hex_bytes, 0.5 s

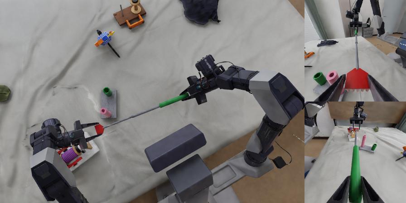R 135 845 207, -63 75 -20, -36 -6 93, 20. L -238 883 67, 81 49 33, 35 5 -94, 44. Camera 1070, 0 98 21, 100 0 0

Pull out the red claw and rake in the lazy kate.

7EE7FB7FF7FD7FD7FCFFF7F08007F87F780E7F44CB
